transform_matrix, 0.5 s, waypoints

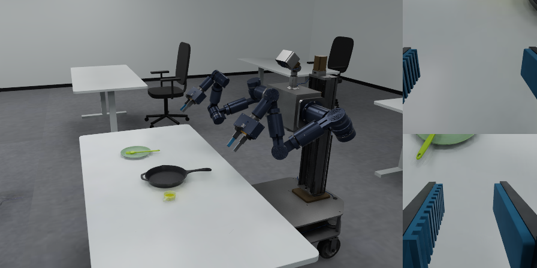R 596 -407 233, 73 0 -68, 0 -100 0, 27. L 591 274 233, 66 0 -75, 0 -100 0, 58. Base. Head 0 48. Camera 1313 1646 859, -36 -87 -34, -92 38 0
right matrix: 0.680 -0.001 0.733 0.596 0.000 -1.000 -0.002 -0.407 0.733 0.002 -0.680 0.233; gripper: 0.027
left matrix: 0.754 0.000 0.657 0.591 -0.001 -1.000 0.000 0.274 0.657 -0.001 -0.754 0.233; gripper: 0.058
base: 0.000 0.000 0.000
head: 0.001 0.837

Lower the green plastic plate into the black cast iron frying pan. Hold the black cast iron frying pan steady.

right matrix: 0.679 -0.002 0.734 0.596 0.000 -1.000 -0.003 -0.407 0.734 0.002 -0.679 0.233; gripper: 0.026
left matrix: 0.753 0.000 0.658 0.591 -0.001 -1.000 0.000 0.274 0.658 -0.001 -0.753 0.233; gripper: 0.056
base: 0.025 0.003 0.000
